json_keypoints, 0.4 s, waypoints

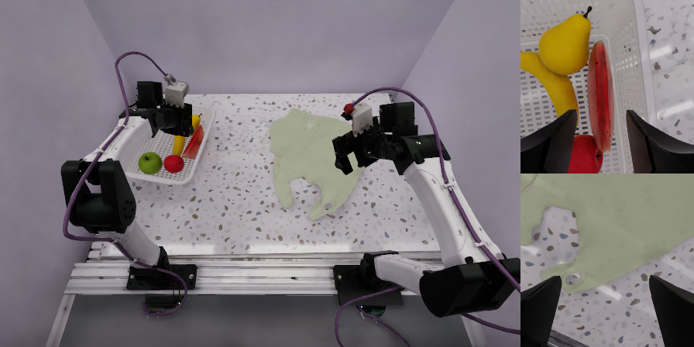R 296 -242 227, 59 30 -75, 52 -85 7, 87. L 457 271 157, 68 -23 -70, -30 -95 3, 48. Camera -119 13 850, 50 0 -87, 0 -100 0
{"right": {"points": [225.0, -277.8, 316.9, 268.3, -196.1, 223.5, 324.2, -287.1, 231.3]}, "left": {"points": [376.0, 299.6, 240.5, 446.9, 238.9, 157.7, 467.5, 304.1, 155.8]}}

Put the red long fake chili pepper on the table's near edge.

{"right": {"points": [223.0, -277.2, 316.0, 265.1, -194.0, 223.4, 322.1, -284.6, 230.0]}, "left": {"points": [380.7, 304.3, 233.6, 448.5, 242.5, 149.0, 470.1, 306.9, 146.6]}}
